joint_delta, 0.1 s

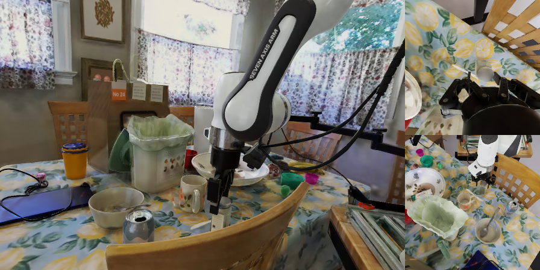R joints 5 19 -18 -144 16 163 -13, 446 -126 86, 2 0 -100, 24 97 0, 69. Camera 414 460 408, 15 -96 -22, -98 -18 8

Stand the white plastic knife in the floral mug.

R510400472457452464475499
